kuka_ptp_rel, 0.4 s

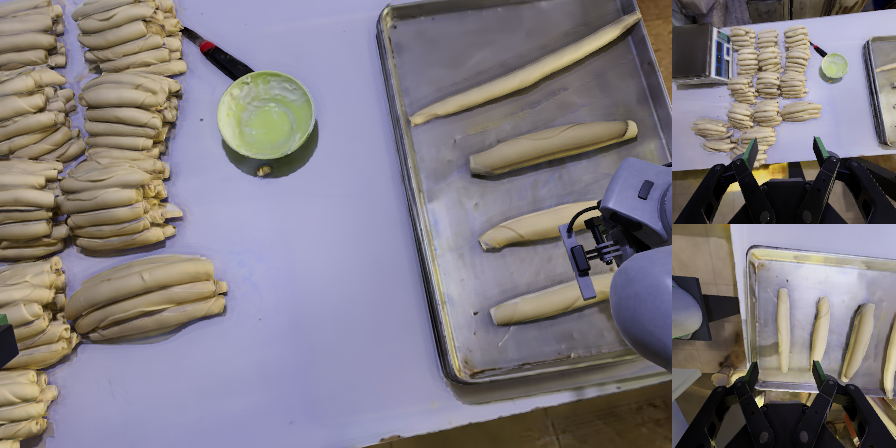R joints 0 -30 -8 -162 -4 133 -100, 341 -348 192, 1 3 -100, 99 10 2, 87. L joints 4 -62 5 -159 0 126 10, 354 351 404, 50 -1 -87, -3 -100 -1, 88. Camera 199 29 1014, 30 -5 -95, -18 -98 0

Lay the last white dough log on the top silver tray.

R: PTP_REL {A1 0.38, A2 -0.05, A3 -0.63, A4 0.06, A5 0.02, A6 -0.16, A7 -0.17}
R: GRIP(87.6)
